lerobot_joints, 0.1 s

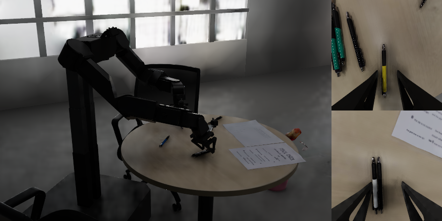R joints -56 8 31 -31 -12 46 49, 635 -118 30, 30 26 -92, 84 -54 12, 65. L joints 24 -37 -37 94 45 -32 -74, 394 186 33, 15 -30 -94, -89 -46 0, 42. Camera 993 -1665 797, -32 88 -34, 94 34 0
{"right_j1.pos": -56.1, "right_j2.pos": 7.6, "right_j3.pos": 31.3, "right_j4.pos": -30.6, "right_j5.pos": -11.8, "right_j6.pos": 46.1, "right_j7.pos": 49.2, "right_grip.pos": 65, "left_j1.pos": 24.4, "left_j2.pos": -37.3, "left_j3.pos": -36.6, "left_j4.pos": 93.7, "left_j5.pos": 45.5, "left_j6.pos": -31.8, "left_j7.pos": -73.5, "left_grip.pos": 42}

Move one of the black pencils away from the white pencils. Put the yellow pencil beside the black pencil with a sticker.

{"right_j1.pos": -56.0, "right_j2.pos": 7.4, "right_j3.pos": 31.1, "right_j4.pos": -30.9, "right_j5.pos": -11.8, "right_j6.pos": 45.8, "right_j7.pos": 49.5, "right_grip.pos": 66, "left_j1.pos": 24.7, "left_j2.pos": -37.5, "left_j3.pos": -36.6, "left_j4.pos": 93.5, "left_j5.pos": 45.3, "left_j6.pos": -31.8, "left_j7.pos": -73.3, "left_grip.pos": 42}
